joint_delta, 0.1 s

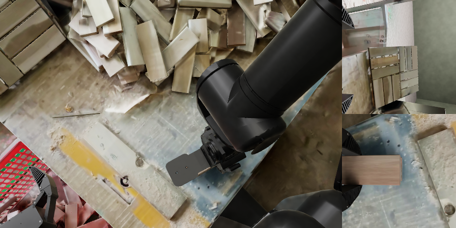R joints 33 -156 -41 -144 -128 41 -12, 222 -132 62, 1 0 -100, 97 -24 1, 47. L joints 2 8 9 -158 16 76 -4, 473 221 175, 95 -17 -25, -17 -99 0, 94. Camera 221 12 825, 18 -17 -97, -69 -73 0

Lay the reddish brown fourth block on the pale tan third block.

R520493508501507487487455
